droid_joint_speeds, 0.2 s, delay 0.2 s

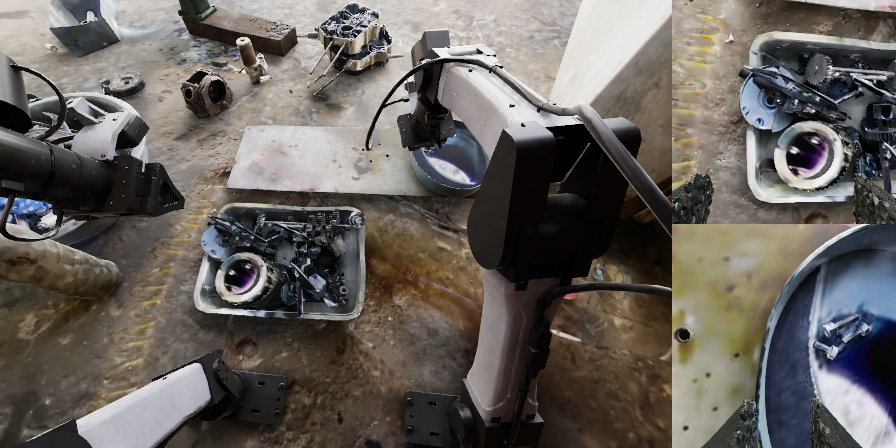R joints 10 130 115 -54 8 -5, 522 -131 85, 36 -7 -93, 19 -97 15, 29. L joints 29 76 83 -82 15 22, 242 287 235, 34 -10 -94, 5 -99 12, 70. Camera 58 -7 557, 46 9 -88, 10 -99 -5

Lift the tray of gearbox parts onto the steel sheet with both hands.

[0.02, -0.32, -0.37, 0.07, -0.15, 0.16, 0.68, 0.20, 0.11, -0.13, 0.00, 0.09, 0.23, 0.43]
